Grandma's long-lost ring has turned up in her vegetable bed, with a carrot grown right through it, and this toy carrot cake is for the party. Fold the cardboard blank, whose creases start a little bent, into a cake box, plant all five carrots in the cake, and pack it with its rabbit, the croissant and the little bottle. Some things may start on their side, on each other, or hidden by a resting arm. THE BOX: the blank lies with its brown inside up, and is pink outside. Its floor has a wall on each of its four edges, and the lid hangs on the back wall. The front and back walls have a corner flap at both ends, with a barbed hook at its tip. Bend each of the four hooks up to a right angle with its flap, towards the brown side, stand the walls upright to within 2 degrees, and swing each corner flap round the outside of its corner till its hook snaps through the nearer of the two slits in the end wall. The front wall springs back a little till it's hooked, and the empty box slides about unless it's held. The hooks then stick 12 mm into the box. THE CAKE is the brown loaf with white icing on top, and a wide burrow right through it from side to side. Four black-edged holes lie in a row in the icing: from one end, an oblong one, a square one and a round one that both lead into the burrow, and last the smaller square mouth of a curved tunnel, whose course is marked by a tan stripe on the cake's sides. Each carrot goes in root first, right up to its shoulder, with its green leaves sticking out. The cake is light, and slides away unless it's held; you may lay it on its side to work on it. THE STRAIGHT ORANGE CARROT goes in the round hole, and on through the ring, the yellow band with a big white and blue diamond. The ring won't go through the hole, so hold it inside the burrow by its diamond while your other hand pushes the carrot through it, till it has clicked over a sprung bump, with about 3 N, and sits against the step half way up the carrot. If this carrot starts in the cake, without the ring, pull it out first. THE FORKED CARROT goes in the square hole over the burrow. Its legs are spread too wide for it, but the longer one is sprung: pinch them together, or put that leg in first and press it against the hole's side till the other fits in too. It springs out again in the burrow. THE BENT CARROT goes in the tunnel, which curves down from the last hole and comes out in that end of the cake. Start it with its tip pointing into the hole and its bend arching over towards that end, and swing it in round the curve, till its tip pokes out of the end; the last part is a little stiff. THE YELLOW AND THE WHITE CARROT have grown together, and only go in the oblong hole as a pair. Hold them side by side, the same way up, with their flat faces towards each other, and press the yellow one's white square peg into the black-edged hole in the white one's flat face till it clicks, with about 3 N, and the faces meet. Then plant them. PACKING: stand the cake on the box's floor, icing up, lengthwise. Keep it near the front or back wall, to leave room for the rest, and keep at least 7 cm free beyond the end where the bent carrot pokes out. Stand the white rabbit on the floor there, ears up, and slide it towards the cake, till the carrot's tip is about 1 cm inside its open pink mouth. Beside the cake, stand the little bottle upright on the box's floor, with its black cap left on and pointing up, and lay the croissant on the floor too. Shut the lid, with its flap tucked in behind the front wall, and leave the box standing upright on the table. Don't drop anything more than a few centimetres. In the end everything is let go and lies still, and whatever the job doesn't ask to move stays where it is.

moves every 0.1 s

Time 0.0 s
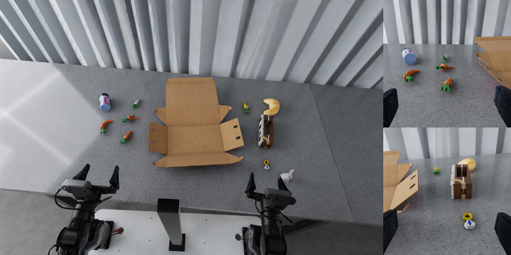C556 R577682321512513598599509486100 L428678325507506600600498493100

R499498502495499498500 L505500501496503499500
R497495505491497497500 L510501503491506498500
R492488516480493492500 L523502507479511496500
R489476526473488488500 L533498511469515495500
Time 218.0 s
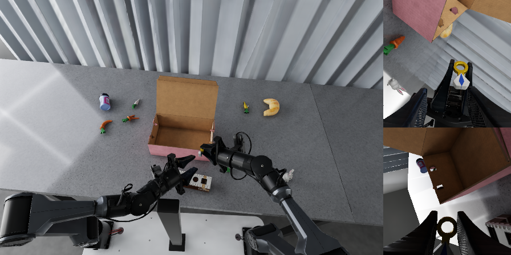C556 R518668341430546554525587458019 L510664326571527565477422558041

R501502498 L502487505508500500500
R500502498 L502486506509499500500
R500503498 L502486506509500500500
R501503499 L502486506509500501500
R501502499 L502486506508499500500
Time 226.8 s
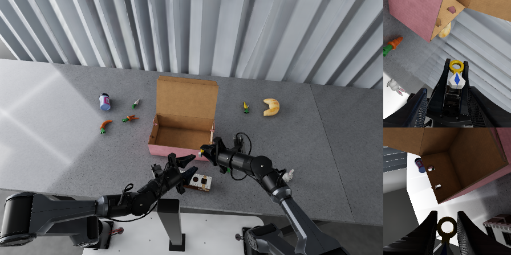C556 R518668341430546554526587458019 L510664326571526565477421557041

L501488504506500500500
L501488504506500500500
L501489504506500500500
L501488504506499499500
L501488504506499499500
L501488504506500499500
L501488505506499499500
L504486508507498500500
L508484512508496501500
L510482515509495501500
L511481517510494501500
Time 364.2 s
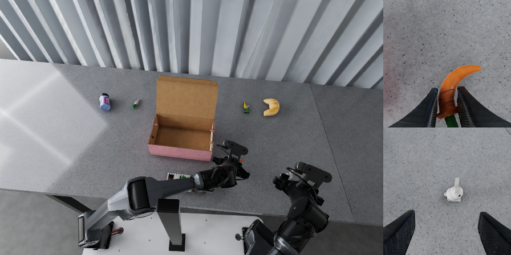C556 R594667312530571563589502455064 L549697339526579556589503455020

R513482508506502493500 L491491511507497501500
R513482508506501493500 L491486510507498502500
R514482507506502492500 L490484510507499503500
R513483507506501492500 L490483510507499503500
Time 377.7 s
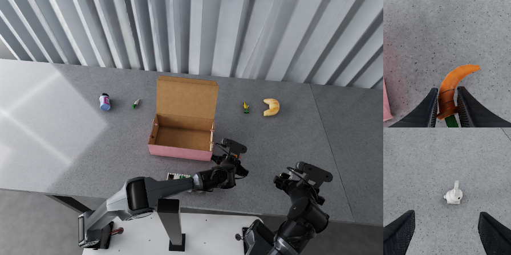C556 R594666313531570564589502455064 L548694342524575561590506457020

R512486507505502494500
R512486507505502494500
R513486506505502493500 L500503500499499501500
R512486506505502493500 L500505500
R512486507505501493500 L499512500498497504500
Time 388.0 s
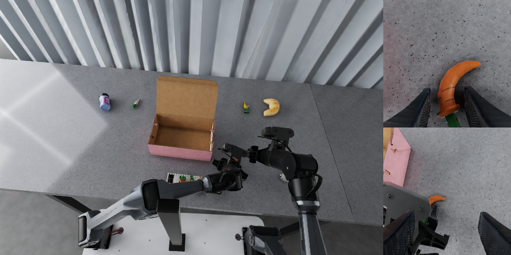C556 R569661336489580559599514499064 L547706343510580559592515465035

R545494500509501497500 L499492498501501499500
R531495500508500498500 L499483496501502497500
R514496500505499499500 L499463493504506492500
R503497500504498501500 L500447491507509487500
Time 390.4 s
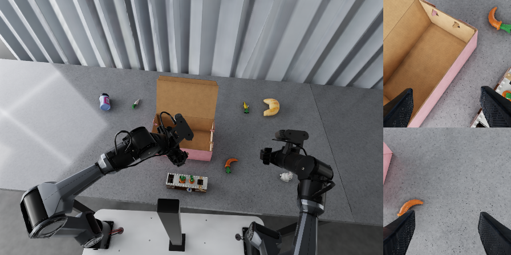C556 R578663336492578562599511499064 L497660339536581546552524418069

R495502501500500503500 L512513504496500498500
R495502501500500503500 L512512504496500498500
R496502501500499503500 L513512504496500498500
R495502500500499503500 L513512504496500498500
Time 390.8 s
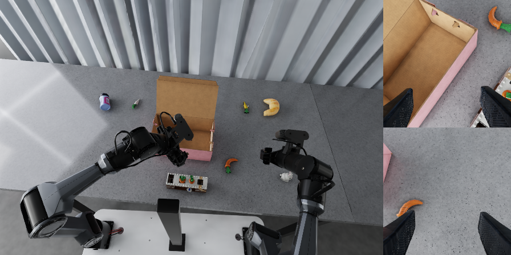C556 R578663336492578562599511499064 L497660339536581546552524418069

R494502500500499503500 L512512504496500498500
R495502500500500503500 L512512504496500498500
R494502500500500503500 L513512504496500498500
R494501500500499504500 L513512504496500498500
R495501500500499503500 L513512504496500498500
R495501500500499503500 L513512504496500498500
R494501500500500503500 L513512504496500498500
R494501500500500503500 L513512504496500498500
R494501500500500503500 L511511504497500498500
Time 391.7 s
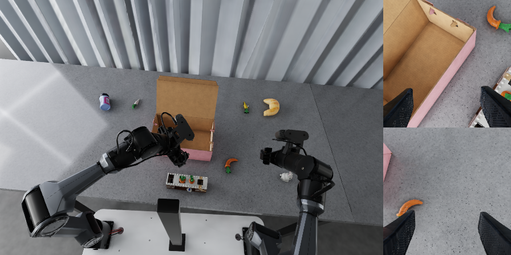C556 R578663336492578562599511499064 L498662339536582544552522417069

R495501500500499503500 L509507504
R496501500500499503500 L505503503
R495501500500499503500 L503502502
R495501500500499503500 L503502501
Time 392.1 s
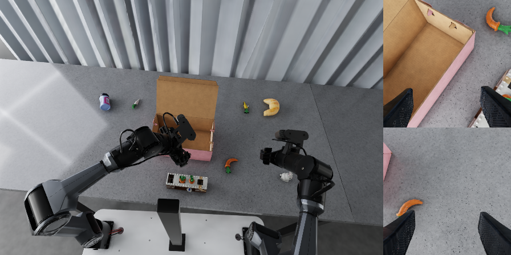C556 R578663336492578562599511499064 L499663339537582544552521417069

R480520504493499506500 L488505486498512501500
R465538508487498508500 L472508470496525503500
R452552506482497507476 L469508459498534501500
R449559502480498505476 L474507453500537497500
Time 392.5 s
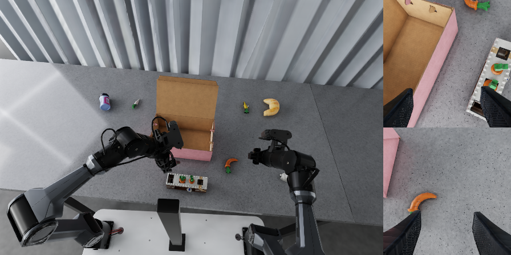C556 R567674339485585550599516501047 L490664332545583532529520406069

R448559495481497501489 L485519459498533497500
R448556488483497499500 L493530466495528498500
R457547485487497497500 L500549477488521502500
R467538484490498496500 L502563484483517505500
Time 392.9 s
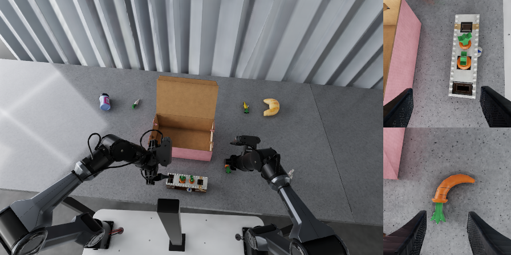C556 R550692337484593533599516503041 L485674324552584515499518402069

R482522488494499497500 L504561488482512506500
R493511491497500498500 L505555490483508506500
R500505493 L505533491487504503500
R502503494 L505517492490501500500
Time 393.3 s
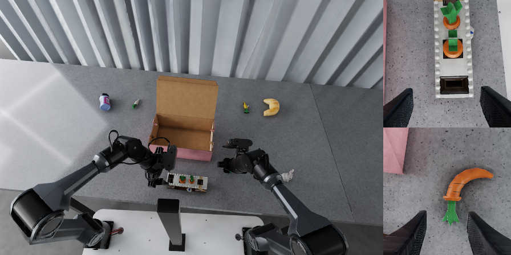C556 R547695336485594531599514503041 L485688324546589502489508401069

R503503494 L505508490492500499500
R503503494 L504506489492500498500
R503503494 L504506489492500499500
R503503494 L504506489492500499500
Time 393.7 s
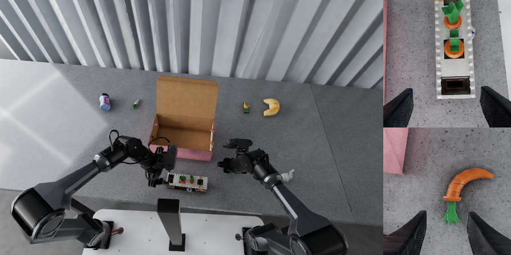C556 R547695336485594531599514503041 L485688324546589502489508401069

R503503493 L504506489492500499500
R503503493 L504506489492500499500
R503503493 L504506489492500499500
R503503494 L504506489492500499500
R503503494 L504506489492500499500
R502502494 L503505489493500499500
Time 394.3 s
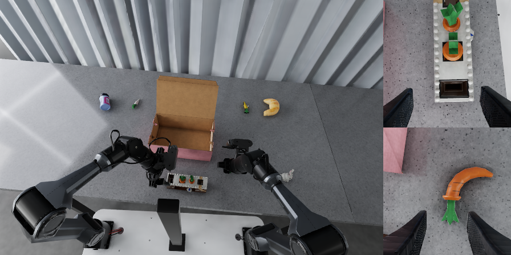C556 R547696336486594531599514503041 L486689323547588500490505401069

R502502495 L501504491495500500500
R502502495 L500502494497500500500
R503501495 L500501495
R502501495 L500501496
R502501495 L500501496
R502501495 L500501496
R502501495 L500501496
R502501495 L500501496
R502501495 L500500496
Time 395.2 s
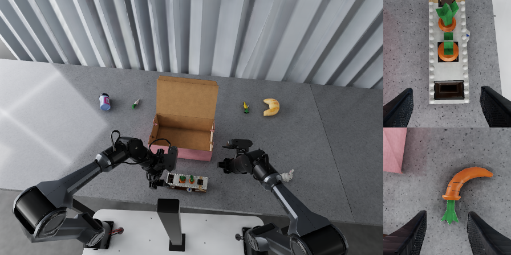C556 R547696336486594531599514503041 L486690322547588498490503401069

R502501495 L500500496
R502501496 L500500497
R502500497 L500500497
L500500497
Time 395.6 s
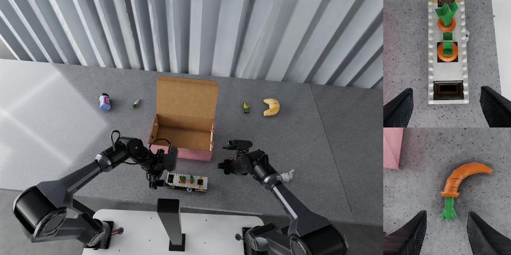C556 R547697335486595529599513503041 L486690322547588498490503401069

L500500498
L500500498
R500502499 L500504497
R500506500 L501507497498500501500
R499515501 L503516498
R497522504 L506523500498500500500
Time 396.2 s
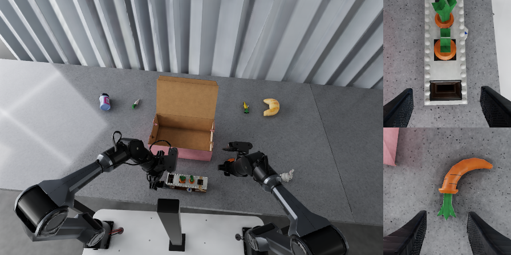C556 R548699334486595529599513503041 L486693321546589496490501400069

R496524505501501501500 L507524500
R497523505 L506521501
R497515505 L505512501
R497508504 L503506500
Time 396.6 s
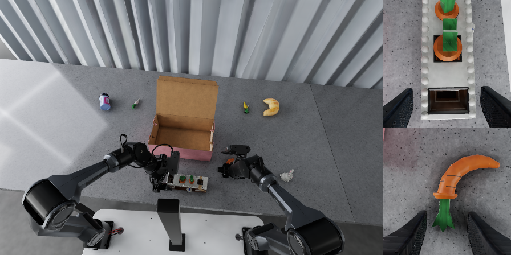C556 R547705335486595530599514502041 L487699321546588495491499400069

R498504503500501500460 L502502499501500500460
R498504502500501500460 L501501499501501500460
R499503502500500500476 L501500498500501500460
R499503502500500500480 L501500499500501500460
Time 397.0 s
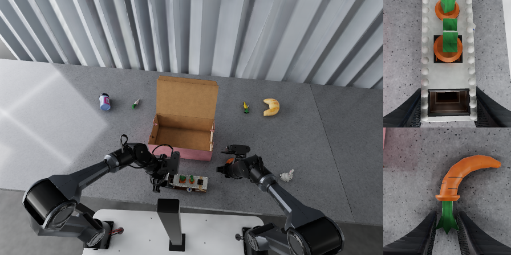C556 R547705335487594530599514501021 L487700321546588496491500400046

R499503502500500500480 L501500499500501500460
R499503502500500500480 L501500499500501500460
R499503502
R499503502
R499503502
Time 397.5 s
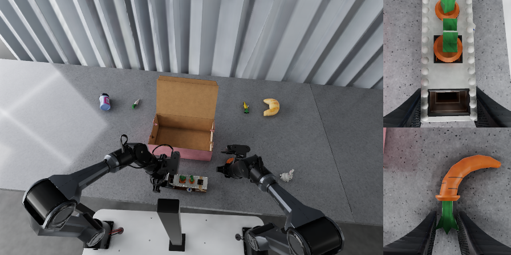C556 R547705335486594530599514501021 L487700321546588496491500400046

R499503501
R500503500
R500503499
R500498499 L501495499
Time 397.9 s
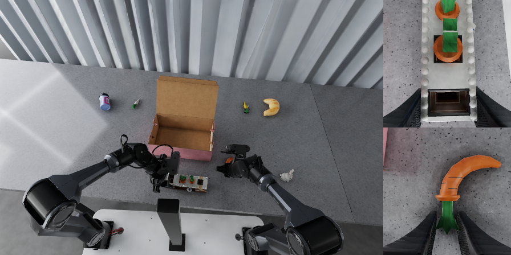C556 R547705336486594531599514501021 L488700321546588496491500400046

R501494498 L501491499
R501480498 L500477499
R501466499 L500463500
R500465500 L500463501
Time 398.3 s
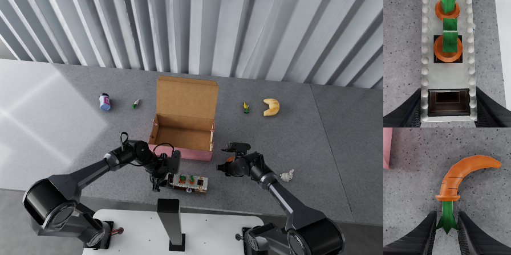C556 R547701335487595529599513501021 L487696321544589493489498401046

R500472500 L501467502503498498490
R500484499 L501477502503498498490
R500489500 L501483502503498498490
R500491501 L501486503503498497490
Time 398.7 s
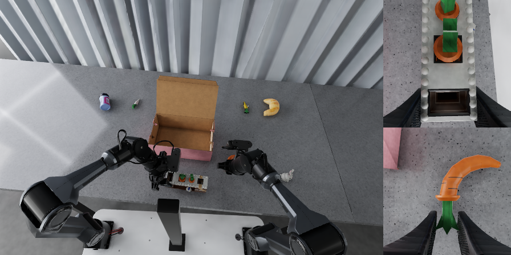C556 R547697335487595528599513501021 L487692320543590493489497401046

R500492501 L502486503503499497490
R499492502 L502486503503499497490
R499492501 L502486503503499497490
R500492501 L502486504503498497490
R500492502 L502486504503498497490
R500492502 L502486504503498497490
R499492501 L502486504503498497490
R499492501 L502486504503499497490
R499492501 L502489503503499497490
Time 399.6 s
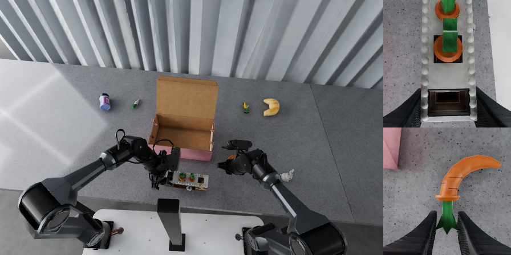C556 R547697335487595528599513501021 L487690320545589494489498401046

R500492502 L501493502
R500492502 L500496502
R500494501 L500496502
R499495501 L501496502
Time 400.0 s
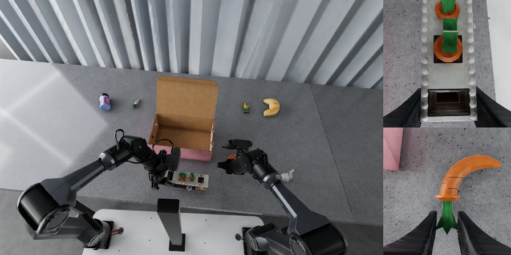C556 R547696335487595529599513501021 L487690320545589494489499401046

R500495501 L501497502
R500495501 L501497502
R500495501 L501497502
R499495500 L501496502
R499495500 L501497502
R500495501 L501497502
R500495501 L501497502
R500495501 L501497502
R500495501 L501497502
R499486500 L500485501502499499490
R499477500 L499474501503499499490
R492456496510496504490 L479476498513501508490
R486440492518492507490 L459484495522503517490
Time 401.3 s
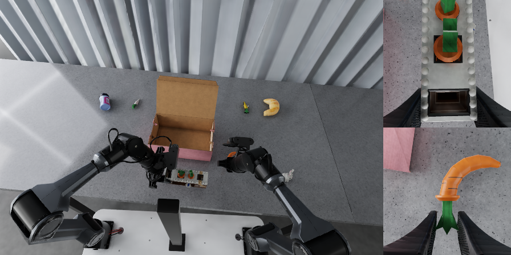C556 R546688335484593534599515504021 L485682320543590502489508401046

R473437487521485509490 L444490499532504523490
R464442484520478509490 L437493505537505525490
R448460481515468507490 L440486516542506522490
R435473479512461505490 L445477525546507519490
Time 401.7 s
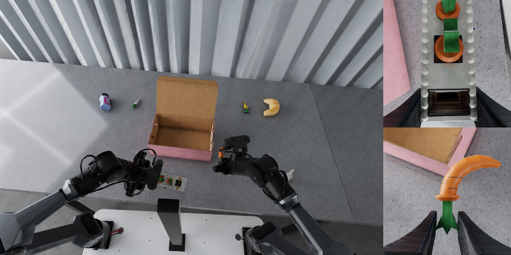C556 R533673329467584544592518534021 L465678319524590536475541412046

R451484486508471504490 L467481525534505512490
R472489496505485504490 L486488522521502506490
R487493504503496503490 L499494518511501502490
R491494506503499503490 L504497515507501501490
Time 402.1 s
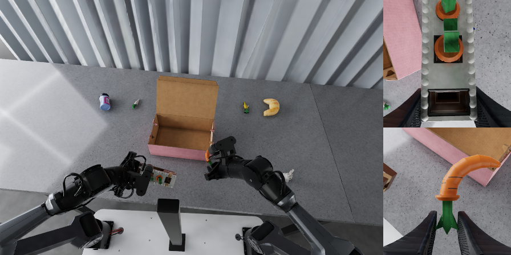C556 R525671325459582539584518551021 L458674321520584550470554421046

R492493506503499503490 L504497516507501502490
R493493506502500503490 L503497516507501502490
R494494506502500503490 L503497516507501502490
R494494506502500503490 L503497516507501502490
R494494505502500503490 L503497516507501502490
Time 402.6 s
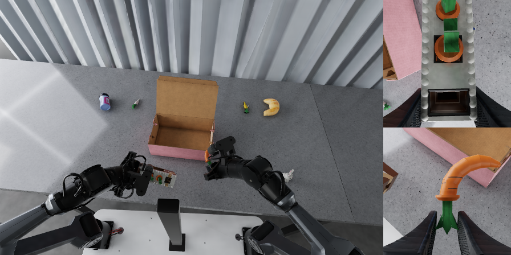C556 R524671325458582539584518551021 L458674322520584551470555422046

R494494506502500503490 L503497516507501502490
R494494506502500503490 L503498514506500502490
R494494505502500503490 L501500510504500502490
R494494506502500503490 L501501506
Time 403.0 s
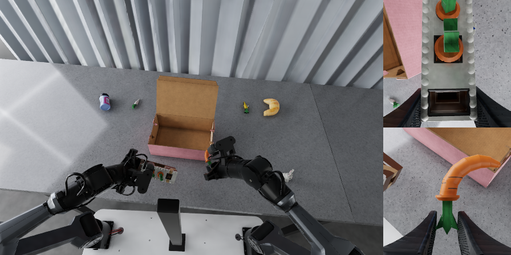C556 R524671325458582539584518551021 L459673324520581555470558425046

R494494506502500503490 L500501503
R494494506502500503490 L500501503
R494494506502500503490 L500501503
R494494506502500503490 L500501503
R495494505502500503490 L500501503
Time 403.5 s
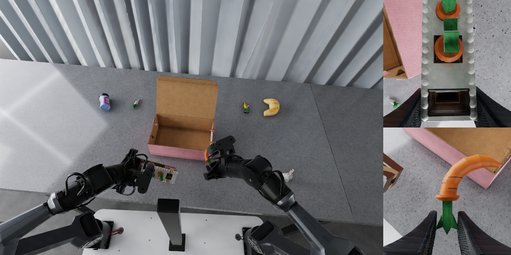C556 R524671326458582540584518552021 L459674325520581555470558425046

R495495504502500502490 L500501503
R496495504502500502490 L500501503
R496495504502500503490
R495495504501500503490
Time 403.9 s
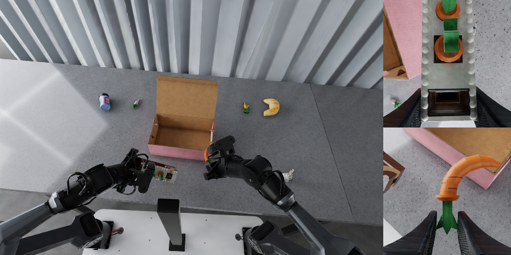C556 R524670326458581540583518552021 L459674325520581555469558425046

R496495504
R496495504
R496495504
R472495492505486503490 L489485506516504502490
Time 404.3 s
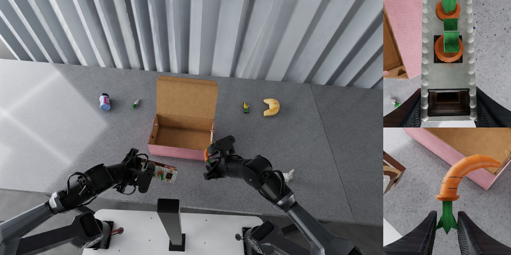C556 R523670326457581539583518553021 L459674325520580556468559426046

R449494480508471504490 L479471512531508505490
R433495468511461505490 L477459513542512505490
R430497461511458506490 L481451513546514503490
R435499457512460507490 L489452507545516501490
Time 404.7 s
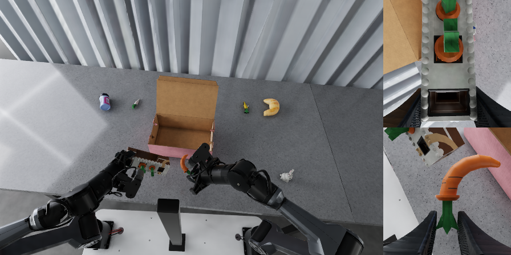C556 R504671315441577525552513584021 L452664329527552581458582462046

R440501454512463507490 L495454502544517500490
R455501464509473507490 L499463498535514499490
R469501473506482506490 L500471497527511499490
R483498486503491505490 L499479499516505499490
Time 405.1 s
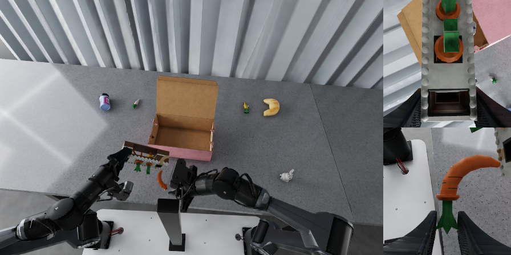C556 R490673304433573512522505597021 L453654328544520588459591500046

R490496494501497504490 L498487501509501501490
R494495498500500504490 L496491503505498501490
R495495499499501504490 L494493503504497501490
R496495500499501504490 L493494504503497501490
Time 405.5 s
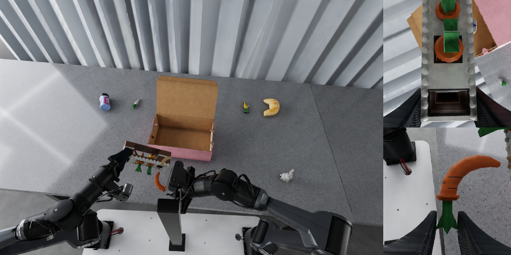C556 R489673303432573511520504598021 L454653328547516587459591505046

R497495499499501503490 L492494504503496501490
R497496500499501503490 L493494504503496502490
R497496500499501503490 L493494504503496501490
R497495500499501503490 L492494505503496501490
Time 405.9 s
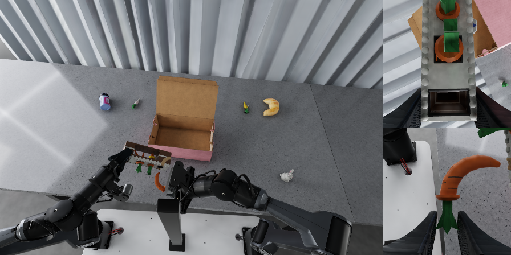C556 R489673303432572511520504598021 L454653328547516587460591505046

R497496500499501503490 L491494505503496501490
R497496500499501503490 L492494505503496502490
R497496500499501503490 L493495504503496502490
R497495500499501503490 L493495504503496502490
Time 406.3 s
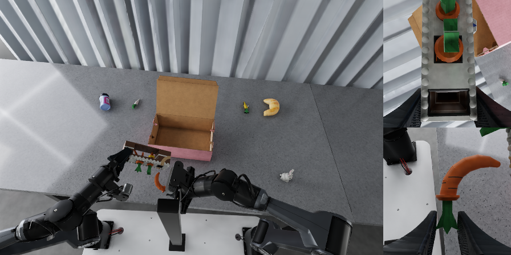C556 R489673303432572511519504598021 L454653328547516587460591505046

R497496500499501503490 L493495504503496502490
R497496500499501503490 L492494505503496502490
R498496501499501503490 L492494505503496502490
R498496501 L492495505503496502490
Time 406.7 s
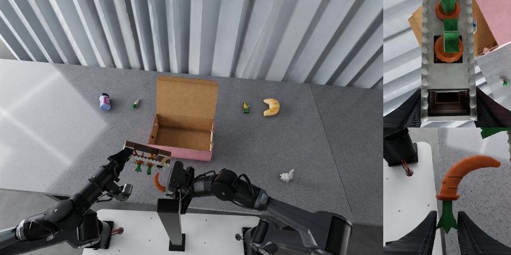C556 R488673303431572510519504598021 L454652328547516587459591506046

R498497501 L493495504502496501490
R498497501 L493495504502496501490
R498497501 L493495504502496501490
R498496501 L492495504502496501490
R499496501 L492495504502496501490
R499497501 L492495505502496502490
R499497501 L492495505503496502490
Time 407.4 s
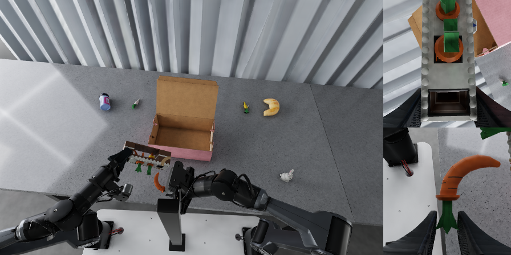C556 R488673303431572510519504598021 L454653328547516587459591505046

R498496501 L493494504503496501490
R498496501 L494494504503496501490
R498496501 L493494504502496501490
R498496501 L492494505502495502490
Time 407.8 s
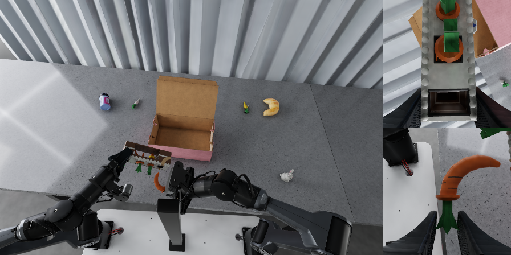C556 R488673303431572510519504598021 L454653328547516587460591505046

R498496501 L492494505503495502490
R498496501 L491494505503495502490
R499496501 L492493506503496501490
R499497501 L492493506503496502490
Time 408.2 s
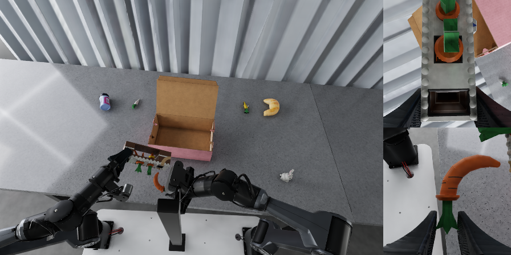C556 R488672303430571510520505598021 L454653328547516587460591505046

R500498501 L493494505503496502490
R500498501 L494494504502497502490
L494494504502496501490
R500498501 L494494504503496502490
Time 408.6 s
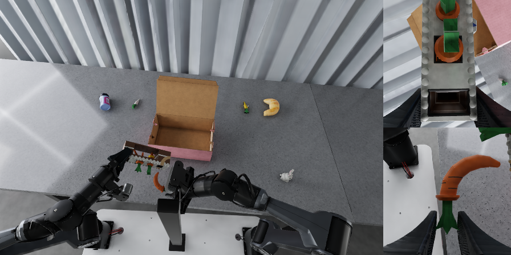C556 R488672303430571510520505598021 L454653328547516587459591505046

R500498501 L493493504502496501490
L492493505503496501490
L492493505503496502490
L493493504503496502490
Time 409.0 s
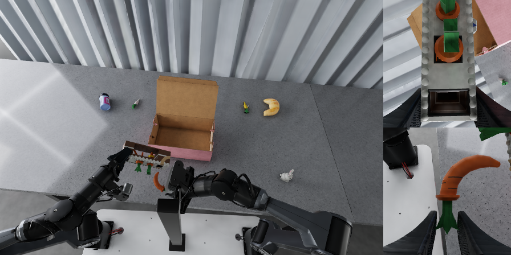C556 R488672303430571510520505598021 L454653328547516587459591505046

L494494504503496501490
L493494504502496501490
L492493505502496501490
L492493505503496502490
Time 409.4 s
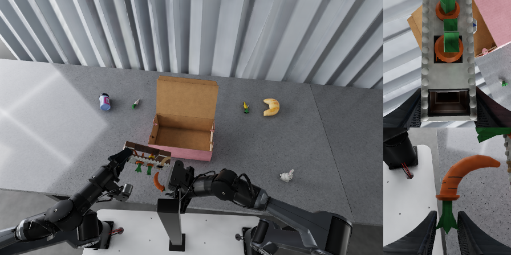C556 R488672303430571510520506598021 L453653328546516587459591505046

L493493505503496502490
L494493504503496501490
L494493504503497501490
L493493504503496501490
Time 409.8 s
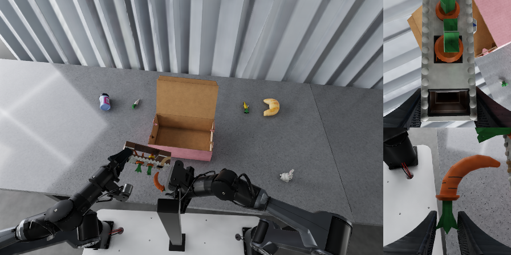C556 R488672303430571510520505598021 L454653328547516587460591505046

L493493505503496502490
L493493504503496501490
L492493505503496502490
L492493505503496501490
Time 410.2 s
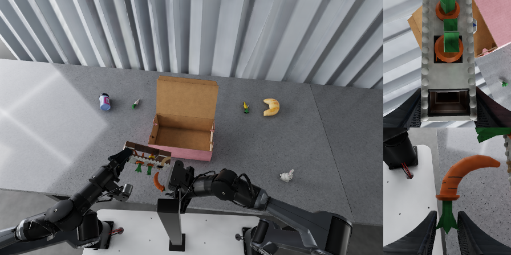C556 R488672303430571510520505598021 L454653328547516587459591505046

L493493505503496502490
L494493504502496501490
L494494504502496501490
L493494504502496501490
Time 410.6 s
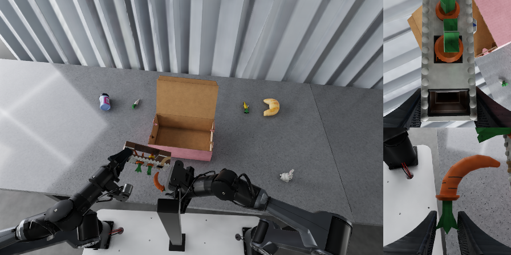C556 R488672303430571510520505598021 L454653328547516587460591505046

L492493505503496501490
L492493505503496502490
R501499499 L493493505503496502490
L494494504503496502490
